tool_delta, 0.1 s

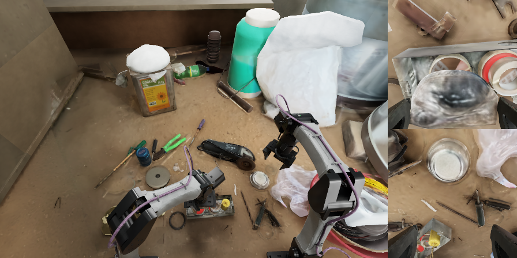R 342 715 411, -8 99 -8, 72 0 -69, 65. L 21 830 280, 0 100 8, 100 0 1, 76. Camera 916, 0 77 64, 100 1 0

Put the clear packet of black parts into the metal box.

R500500500500500500499 L496501493502504494496
